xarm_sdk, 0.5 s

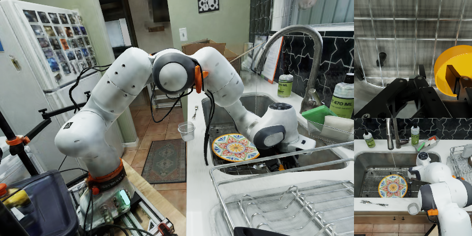R 570 -446 56, 16 -16 -97, 71 70 0, 35. Camera -93 -593 659, 55 71 -43, 74 -66 -14
arm.set_servo_cartesian([569.7, -446.2, 56.5, 179.8, 13.3, 134.7])
arm.set_gripper_position(338)

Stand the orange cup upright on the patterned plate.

arm.set_servo_cartesian([573.4, -447.7, 51.6, 180.2, 13.6, 134.9])
arm.set_gripper_position(333)
